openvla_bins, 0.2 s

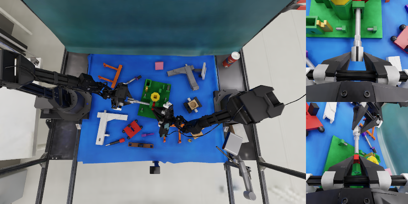R 6 41 735, -80 -43 42, 16 -82 -55, 12. L -134 -10 767, 63 27 73, -19 96 -19, 28. Camera 801, 2 -21 -98

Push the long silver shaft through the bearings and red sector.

128 128 128 128 128 128 0 134 129 128 126 126 128 0
